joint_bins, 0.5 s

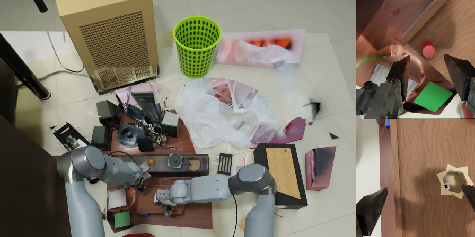R joints 10 77 -94 90 66 -36 -2, 327 86 116, 0 30 -95, 100 0 0, 90. L joints -36 -71 134 -91 -118 20 -3, 401 222 128, 0 1 -100, -70 -71 0, 41. Camera 74 -16 1528, 48 3 -88, 2 -100 -2

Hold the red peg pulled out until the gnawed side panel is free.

138 135 114 127 143 139 133 226 139 126 127 137 130 124 129 9
